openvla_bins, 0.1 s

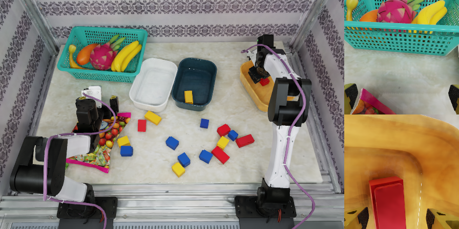R 397 -175 1140, 30 11 95, 84 -50 -21, 55. L -279 -62 1011, -5 -63 78, 100 -2 4, 93. Camera 953, -1 -49 -87

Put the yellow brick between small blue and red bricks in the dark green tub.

121 134 109 127 127 140 155 128 128 128 128 128 128 255
